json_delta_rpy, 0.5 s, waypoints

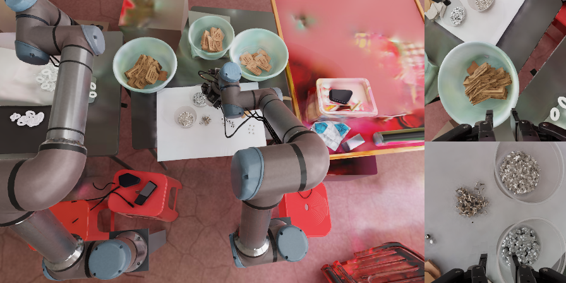R 640 -78 62, 15 20 -97, 60 76 25, 33. L 751 356 311, 20 -25 -95, -55 77 -32, 25. Camera 108 -6 1108, 29 -6 -95, -8 -100 4

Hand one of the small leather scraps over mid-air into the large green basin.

{"right": {"position": {"x": -16.5, "y": -105.7, "z": 99.2}, "rotation": {"roll": -2.6, "pitch": 3.8, "yaw": -16.5}, "grip": 0.31}, "left": {"rotation": {"roll": -0.1, "pitch": 0.0, "yaw": 0.0}}}
